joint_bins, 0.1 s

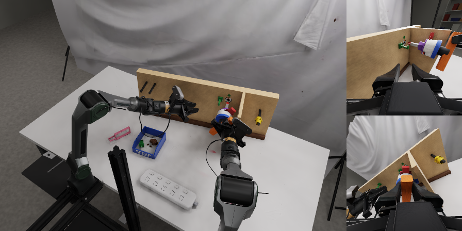R joints 4 93 -47 -5 -29 40, 439 -124 237, 90 39 -20, 21 -78 -58, 26. L joints -17 110 -65 48 -29 -38, 479 55 202, 73 -62 -29, -65 -76 0, 30. Camera -314 -331 1018, 60 38 -70, 53 -85 0

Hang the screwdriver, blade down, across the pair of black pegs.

132 120 137 131 129 121 0 124 122 144 126 125 131 95
